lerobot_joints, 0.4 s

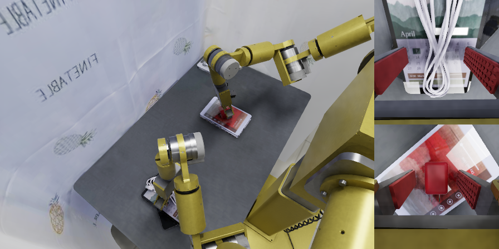R joints -47 108 -153 68 36 -118 17, 397 -151 52, -17 -22 -96, -78 62 0, 59. L joints -106 -98 130 -115 -6 133 -44, 371 283 42, -1 1 -100, 0 -100 -1, 76. Camera 187 444 876, 32 -44 -84, -82 -58 0
{"right_j1.pos": -46.5, "right_j2.pos": 107.7, "right_j3.pos": -152.6, "right_j4.pos": 67.7, "right_j5.pos": 36.1, "right_j6.pos": -117.7, "right_j7.pos": 16.7, "right_grip.pos": 71, "left_j1.pos": -106.0, "left_j2.pos": -97.6, "left_j3.pos": 129.6, "left_j4.pos": -115.4, "left_j5.pos": -5.8, "left_j6.pos": 132.8, "left_j7.pos": -43.7, "left_grip.pos": 91}

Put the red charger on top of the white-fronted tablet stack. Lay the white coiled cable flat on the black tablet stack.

{"right_j1.pos": -44.6, "right_j2.pos": 108.3, "right_j3.pos": -151.2, "right_j4.pos": 69.2, "right_j5.pos": 37.5, "right_j6.pos": -120.7, "right_j7.pos": 17.7, "right_grip.pos": 74, "left_j1.pos": -109.1, "left_j2.pos": -97.3, "left_j3.pos": 130.2, "left_j4.pos": -117.5, "left_j5.pos": -9.7, "left_j6.pos": 136.3, "left_j7.pos": -47.3, "left_grip.pos": 92}
